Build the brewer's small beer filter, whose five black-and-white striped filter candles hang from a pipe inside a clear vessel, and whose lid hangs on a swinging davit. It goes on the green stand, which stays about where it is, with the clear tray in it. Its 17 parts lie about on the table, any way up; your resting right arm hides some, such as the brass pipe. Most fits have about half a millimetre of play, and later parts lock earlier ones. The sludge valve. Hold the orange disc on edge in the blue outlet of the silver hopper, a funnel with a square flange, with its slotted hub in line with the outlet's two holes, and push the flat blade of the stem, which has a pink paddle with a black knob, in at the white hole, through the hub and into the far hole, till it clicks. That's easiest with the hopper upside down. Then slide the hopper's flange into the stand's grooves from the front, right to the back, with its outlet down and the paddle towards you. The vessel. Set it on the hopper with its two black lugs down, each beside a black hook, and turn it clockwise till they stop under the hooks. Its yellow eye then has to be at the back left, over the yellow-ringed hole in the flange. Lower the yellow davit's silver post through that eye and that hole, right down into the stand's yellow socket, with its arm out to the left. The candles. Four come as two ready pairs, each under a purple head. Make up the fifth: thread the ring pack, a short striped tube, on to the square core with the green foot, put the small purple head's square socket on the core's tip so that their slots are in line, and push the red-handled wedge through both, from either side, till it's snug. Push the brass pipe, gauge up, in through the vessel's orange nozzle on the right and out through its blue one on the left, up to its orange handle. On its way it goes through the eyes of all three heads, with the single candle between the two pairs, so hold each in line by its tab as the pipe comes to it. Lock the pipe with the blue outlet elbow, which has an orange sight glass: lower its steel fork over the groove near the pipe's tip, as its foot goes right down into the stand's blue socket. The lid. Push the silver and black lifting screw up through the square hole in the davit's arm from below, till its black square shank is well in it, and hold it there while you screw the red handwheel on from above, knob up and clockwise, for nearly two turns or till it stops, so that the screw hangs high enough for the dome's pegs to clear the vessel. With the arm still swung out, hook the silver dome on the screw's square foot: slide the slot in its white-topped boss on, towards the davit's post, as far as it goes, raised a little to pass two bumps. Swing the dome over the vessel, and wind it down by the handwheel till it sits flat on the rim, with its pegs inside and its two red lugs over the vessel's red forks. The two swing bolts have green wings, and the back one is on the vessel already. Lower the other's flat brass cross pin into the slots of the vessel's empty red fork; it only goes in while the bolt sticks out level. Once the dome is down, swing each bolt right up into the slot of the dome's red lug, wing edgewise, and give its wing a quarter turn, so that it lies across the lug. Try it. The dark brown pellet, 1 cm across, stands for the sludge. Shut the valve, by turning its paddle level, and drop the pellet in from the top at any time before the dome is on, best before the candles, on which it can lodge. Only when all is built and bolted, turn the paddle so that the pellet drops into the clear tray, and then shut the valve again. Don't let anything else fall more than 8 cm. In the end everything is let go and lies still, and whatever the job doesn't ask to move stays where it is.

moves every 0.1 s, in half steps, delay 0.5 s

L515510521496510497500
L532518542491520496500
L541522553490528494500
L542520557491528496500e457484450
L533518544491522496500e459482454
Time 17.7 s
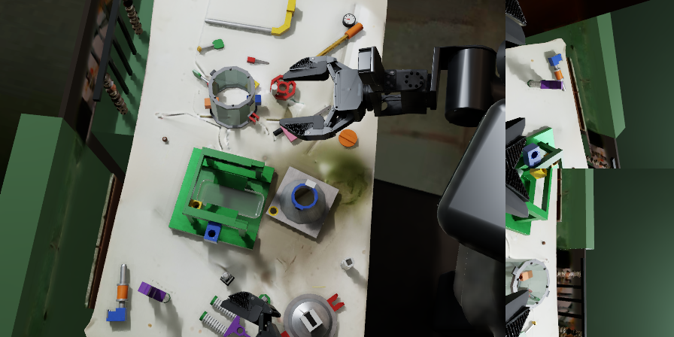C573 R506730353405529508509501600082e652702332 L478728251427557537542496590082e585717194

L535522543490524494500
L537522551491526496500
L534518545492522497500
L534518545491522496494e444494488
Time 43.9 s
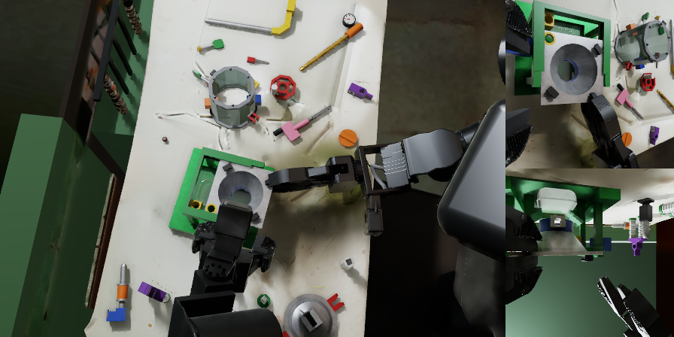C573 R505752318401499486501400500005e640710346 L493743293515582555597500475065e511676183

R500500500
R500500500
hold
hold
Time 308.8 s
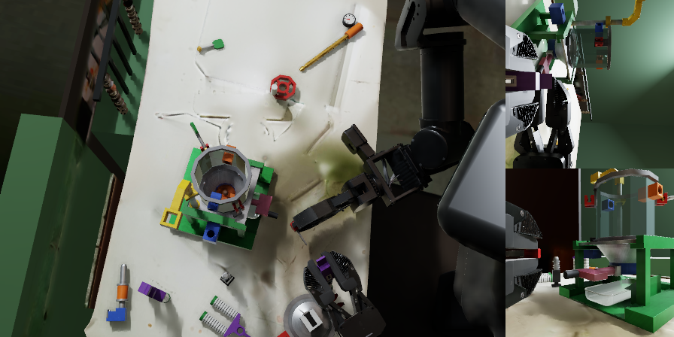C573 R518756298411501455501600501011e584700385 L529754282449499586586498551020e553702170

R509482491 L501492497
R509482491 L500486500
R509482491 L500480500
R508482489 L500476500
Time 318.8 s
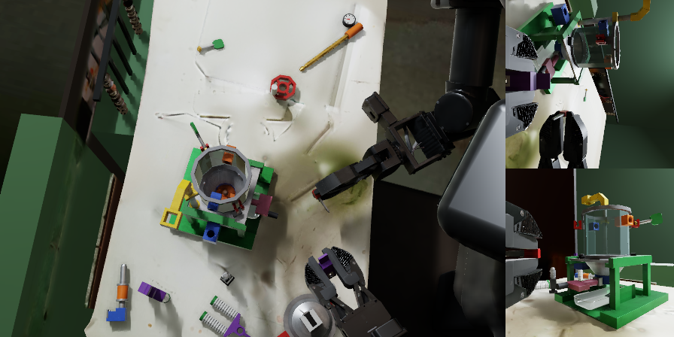C573 R528749314411501455502600500011e598687396 L529748283450523584586499551020e550688160

L487512518471500483500
L487518518469500484500
L485522519469502484500
L486526521471502483500
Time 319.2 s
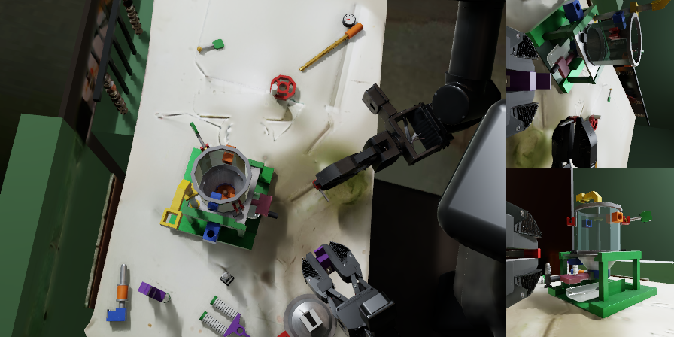C573 R529750317411502455502600501011e599685397 L528749285455543578586499551020e547684159

L482532518470500486500e460552572
L482538518469500484500e463552582
L485540519470500481500
L482538518471500483500
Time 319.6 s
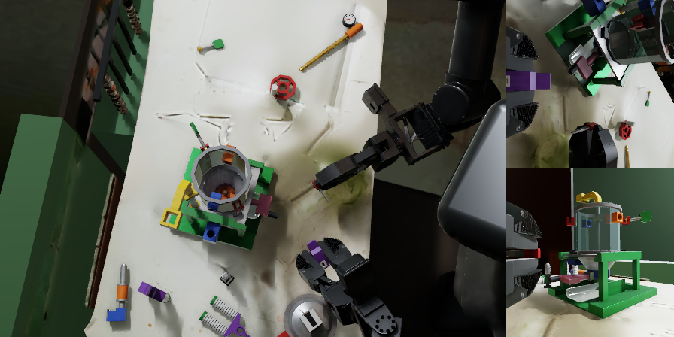C573 R529750317411502455502600501011e599685397 L526754287461564566586499552020e541687163

L488522511482500491500
L492520506492500497500
L497528499495500498500
L500530500494500496500
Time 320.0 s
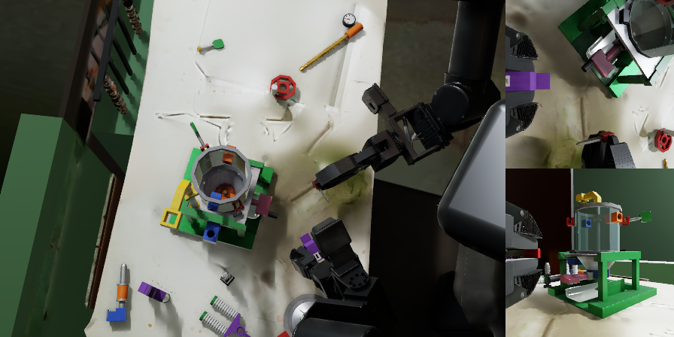C573 R529750318411502455501600501011e599685397 L525762290471582549586499551020e532697178

L499522498
L500518500
L499516498
L503516496
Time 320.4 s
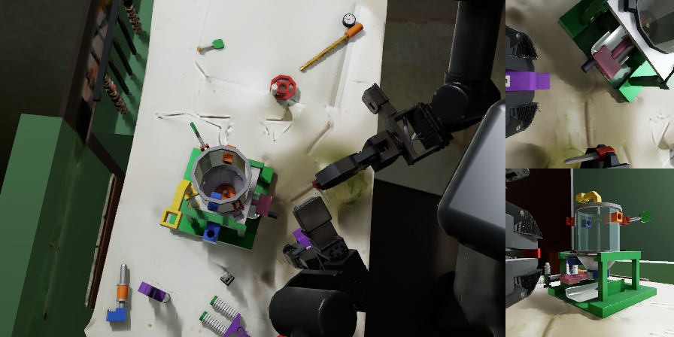C573 R528750318411502455501600501011e599685397 L523768292478590537586500551020e526702190

L501516497
L501518497
L501516497
L503510496
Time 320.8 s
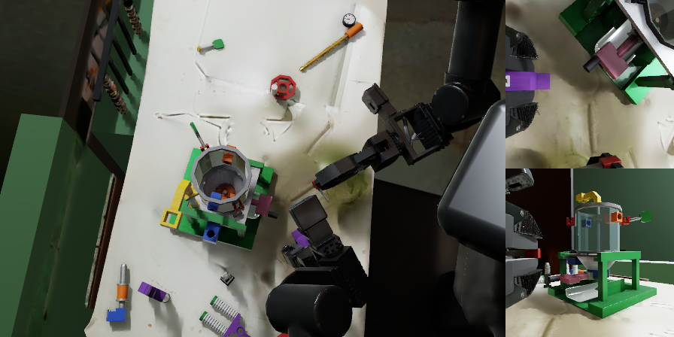C573 R528750318411502455501600501011e599685397 L522772293479591535586500551020e526703192

L501504497
L501504497
L501504497
L501504497
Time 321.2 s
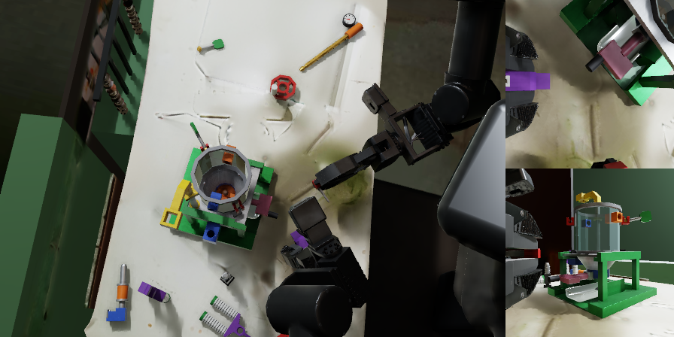C573 R528750318411502455501600501011e599685397 L522774293479591535586500551020e527703192

L501502497
L501502497
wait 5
L501502497500500500514
hold
hold
L498500501500500500494
L498500501500500500491
L498500501500500500493
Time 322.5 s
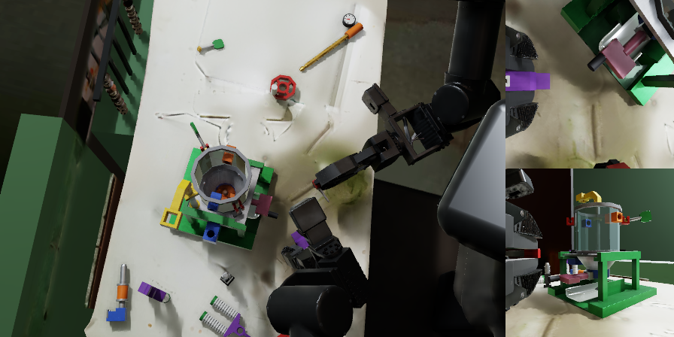C573 R529750318411502455502600501011e599685397 L523775292479591535586500551021e527703192

hold
hold
hold
hold
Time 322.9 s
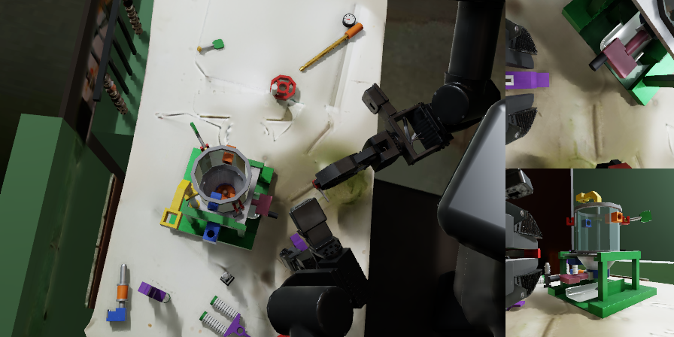C573 R529750318411502455502600501011e599685397 L523775292479591535586500551031e527703192

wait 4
L503498496491500496500
L505496493484500490500
L502494495480498488504
L500494491475498486500
L501496493478498487500
L500500496481498489500
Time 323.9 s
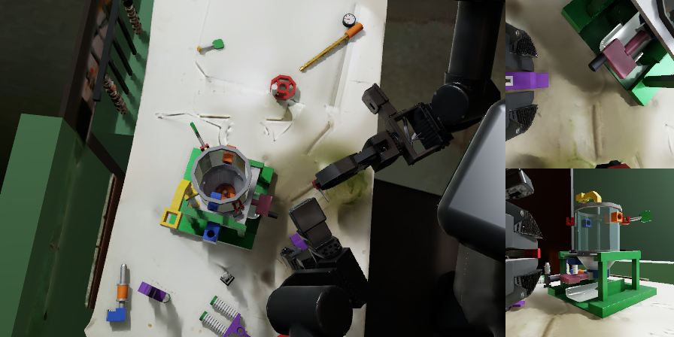C573 R529750318411502455502600501011e599685397 L523775292479591535586500551024e527703192

L503506492481498489500
L503506492484500490500e463472532
L503506492484500490500e457464531
L495504491483498493500
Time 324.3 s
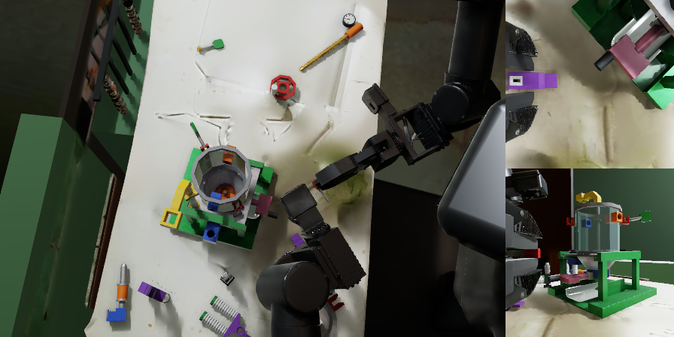C573 R529750318411502455502600501011e599685397 L524775290488597520585500552026e523704201

L497502495489500496500
Le492490506
hold
hold
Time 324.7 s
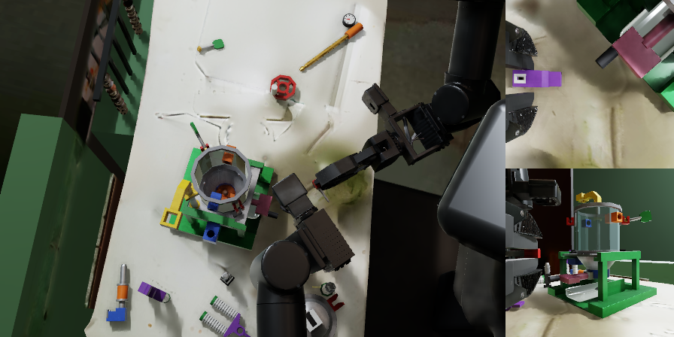C573 R529750318411502455502600501011e599685397 L526775288498600506585499553027e517701209

hold
hold
L500500500500498500480
L500500500500498500480
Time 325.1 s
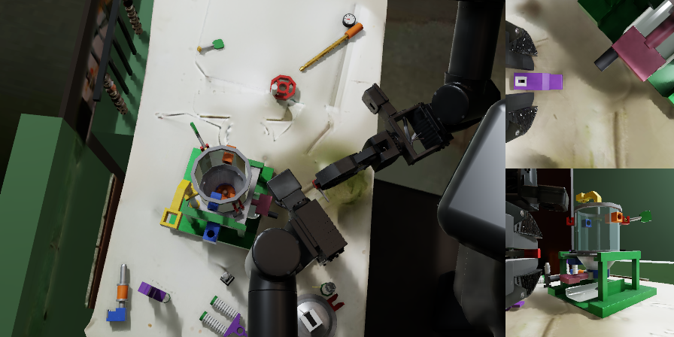C573 R529750318411502455502600501011e599685397 L525776288501600500585500553027e513698213

L499502498500500500485
L499502498500500500489
L498502496500500500489
L498502496501500502489
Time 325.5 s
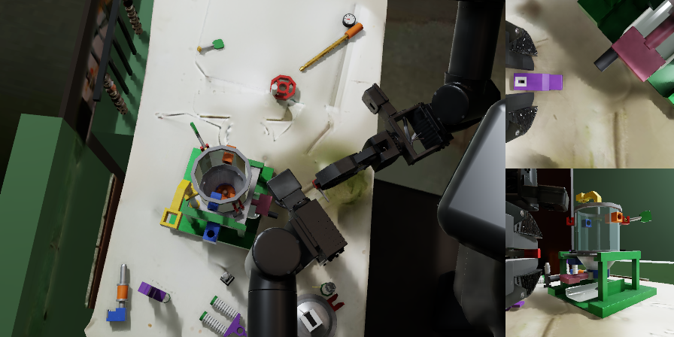C573 R529750318411502455502600501011e599685397 L525776288500600500585500553025e513697213

hold
hold
hold
hold
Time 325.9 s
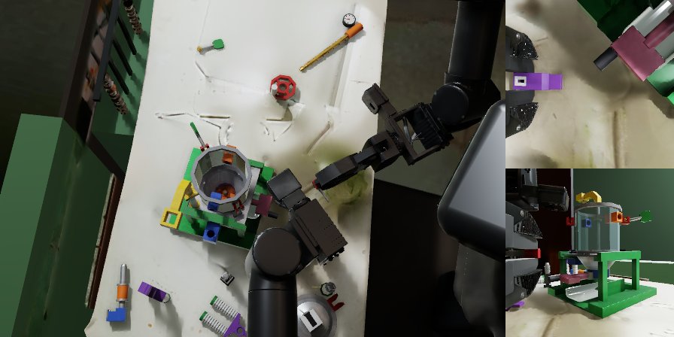C573 R529750318411502455502600501011e599685397 L526776288501600500584499554019e513697213

L499466498501502502490
L498432496504504503490
L502434499518512504490
L502456495529518508490e488462437
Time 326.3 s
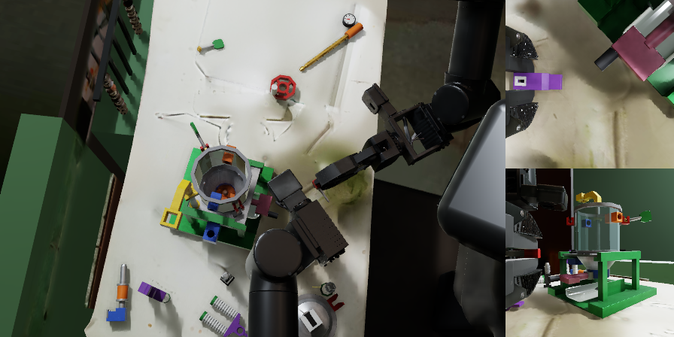C573 R529750318411502455502600501011e599685397 L526776288500600500585500553019e513697212

L504470487530520510490e496464426
L500470487529520512490
L505472488529520512490
L507472487530520511490
L507472487530522510490
